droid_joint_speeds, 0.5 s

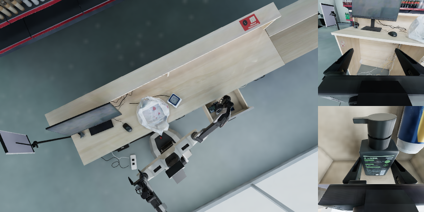R joints -70 130 -94 63 3 31, 127 -659 -77, 4 18 -98, -98 19 0, 61. L joints 0 0 -1 0 0 -2, 119 339 61, 100 0 6, -1 -100 6, 106. Camera 374 -134 1548, 7 -6 -100, -61 -79 0

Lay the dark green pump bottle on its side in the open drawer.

[-0.01, 0.06, 0.09, -0.15, 0.02, 0.00, 0.81, 0.00, 0.00, 0.00, 0.00, 0.00, 0.00, 0.00]
